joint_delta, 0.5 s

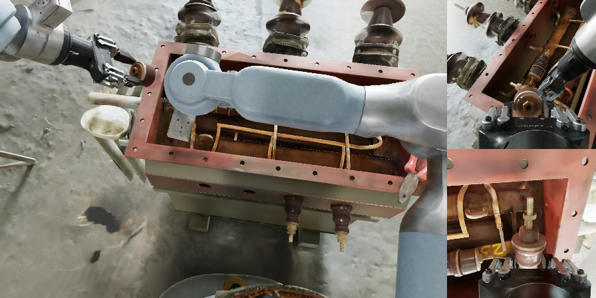R joints -141 -81 115 89 -16 -4 -67, 535 154 674, 43 23 -87, 10 95 30, 41. L joints 105 25 -86 -95 -60 35 56, 525 223 801, 30 -52 -80, -92 -37 -11, 47. Camera 108 28 1380, 40 2 -92, 4 -100 0

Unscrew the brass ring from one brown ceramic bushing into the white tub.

R466455441450461515540459 L509647634634732264692455
